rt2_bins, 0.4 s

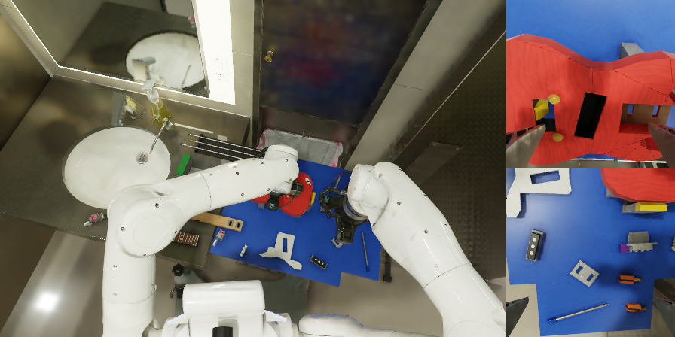R 306 -301 221, 9 -2 -100, 96 -27 9, 85. L 441 -138 140, 25 -8 -96, 26 97 -1, 81. Camera 40 -39 1083, 44 -2 -90, -2 -100 1

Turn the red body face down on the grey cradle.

0 128 128 128 128 128 128 2 128 121 125 129 126 121 17
